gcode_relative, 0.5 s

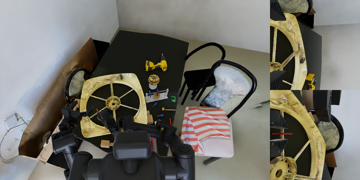R 425 230 135, 70 53 -48, 59 -81 -3, 25. L 481 329 220, 92 -28 -27, -29 -96 2, 108. Camera -105 -22 1185, 57 -1 -82, -4 -100 -2

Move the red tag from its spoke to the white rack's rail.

T1 G91 G1 X12.4 Y9.0 Z-11.3 A-0.4 B1.1 C-0.1 S26.5
